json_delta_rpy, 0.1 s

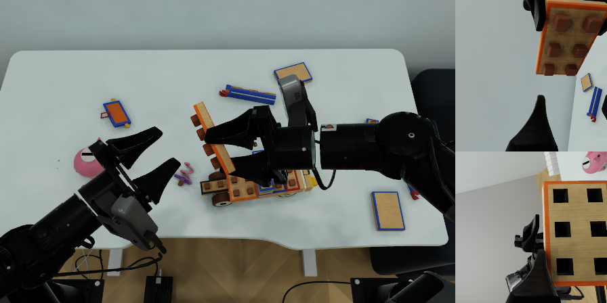R 195 9 407, 9 94 -33, -25 -29 -92, 63. L 207 98 376, 69 -72 -4, -34 -27 -90, 62. Camera -3 6 854, 40 -1 -92, 0 -100 1

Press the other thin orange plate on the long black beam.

{"right": {"position": {"x": 0.4, "y": -0.1, "z": -0.1}, "grip": 0.22}, "left": {"position": {"x": -0.9, "y": -2.5, "z": 1.3}, "rotation": {"roll": -0.2, "pitch": -0.4, "yaw": -0.6}, "grip": 0.60}}
